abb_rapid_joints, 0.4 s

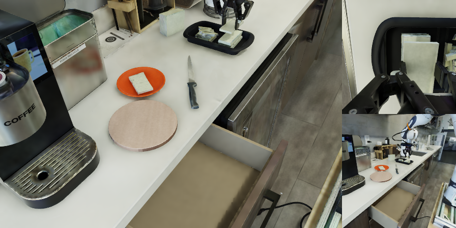R joints 0 25 -31 -105 16 127 48, 565 -300 283, -1 0 -100, 100 5 -1, 45. Camera 108 590 790, 47 -56 -68, -79 -61 -5
MoveAbsJ [-0.1,25.1,-31.0,-104.9,16.2,127.0,47.9], vmax, fine, tool0;
g_MoveTo 45.0;

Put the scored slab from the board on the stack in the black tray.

MoveAbsJ [-0.2,27.4,-30.6,-106.1,18.0,130.2,46.7], vmax, fine, tool0;
g_MoveTo 5.5;
